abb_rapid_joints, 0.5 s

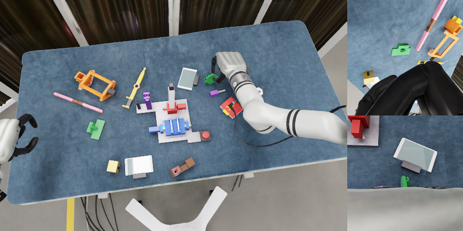R joints 56 -88 22 -76 -15 48 -48, 544 -192 65, 10 54 -84, 100 -3 9, 18, tips -17 98 106, -35 115 133, -30 86 77, -42 86 60, -61 81 54. L joints -32 -59 17 -107 69 88 12, 370 357 179, 31 -47 -83, 91 -10 39, 25, tips 9 94 111, 33 117 141, 31 83 84, 45 84 67, 61 81 58. Camera 147 10 760, 35 -5 -93, -14 -99 0
T_ROB_R: MoveAbsJ [56.3,-87.8,21.6,-76.1,-14.6,48.2,-47.7], vmax, fine, tool0;
T_ROB_R: g_MoveTo 18.5;
T_ROB_R: Set_thumb [-16.6,97.8,106.2];
T_ROB_R: Set_index [-34.7,115.3,132.9];
T_ROB_R: Set_middle [-30.1,86.3,77.4];
T_ROB_R: Set_ring [-42.1,85.6,59.9];
T_ROB_R: Set_little [-61.0,80.6,53.9];
T_ROB_L: MoveAbsJ [-31.7,-59.3,17.1,-107.0,68.7,88.5,11.6], vmax, fine, tool0;
T_ROB_L: g_MoveTo 25.3;
T_ROB_L: Set_thumb [9.4,93.6,110.8];
T_ROB_L: Set_index [33.1,116.7,140.5];
T_ROB_L: Set_middle [30.8,83.2,83.7];
T_ROB_L: Set_ring [44.5,83.9,67.5];
T_ROB_L: Set_little [60.9,80.8,57.7];

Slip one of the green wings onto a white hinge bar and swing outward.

T_ROB_R: MoveAbsJ [57.1,-89.6,21.5,-74.0,-14.2,47.8,-47.8], vmax, fine, tool0;
T_ROB_R: g_MoveTo 17.1;
T_ROB_R: Set_thumb [-16.7,97.8,106.3];
T_ROB_R: Set_index [-34.7,115.4,132.9];
T_ROB_L: g_MoveTo 32.3;
T_ROB_L: Set_thumb [9.2,93.8,110.2];
T_ROB_L: Set_index [33.0,115.9,140.2];
